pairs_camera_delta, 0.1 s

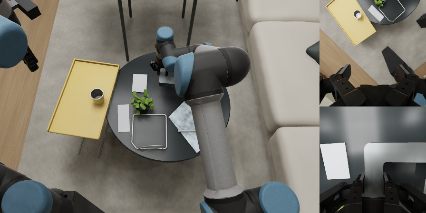R 16 -177 1418, -3 47 88, 100 9 -2, 28. L -360 -128 717, -3 46 89, 73 62 -30, 85. Camera 1284, 2 -47 -88

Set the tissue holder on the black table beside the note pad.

R: position x=+0 y=+26 z=+48 rotation rx=-0.2 ry=+0.1 rz=-0.1 grip=-28
